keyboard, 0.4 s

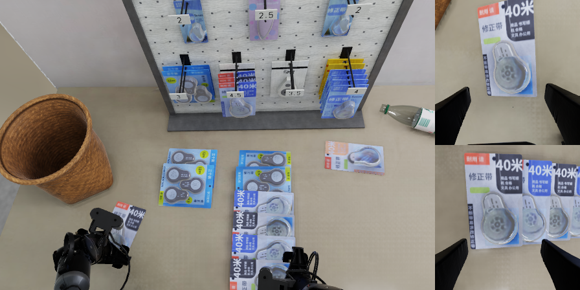R 72 837 93, -20 93 29, 10 -28 95, 89. L -388 846 186, -17 94 30, 91 26 -33, 88. Camera 927, -9 87 48, 99 11 0

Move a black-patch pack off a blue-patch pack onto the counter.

R> a3 f46 w3 k3 l9 L> a8 f46 w4 k12 q2 l7
